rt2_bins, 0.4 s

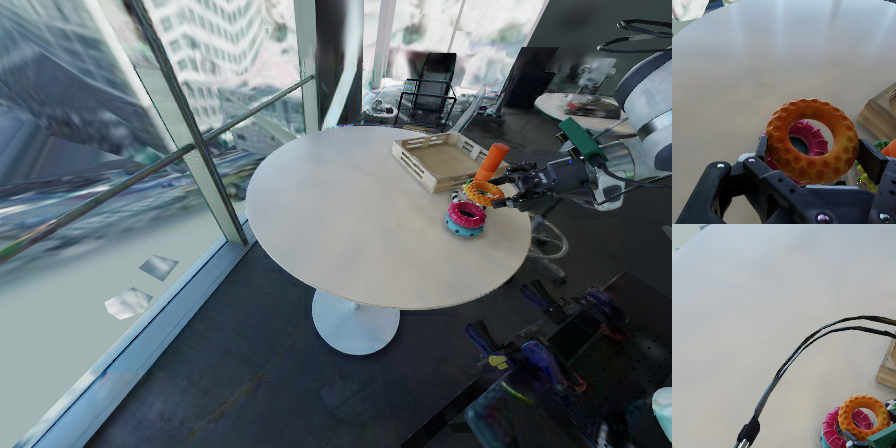R 490 -51 112, 59 56 -58, 69 -72 0, 85. Camera 279 510 466, 60 -34 -72, -47 -88 2

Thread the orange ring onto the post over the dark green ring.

0 120 115 175 128 127 136 103
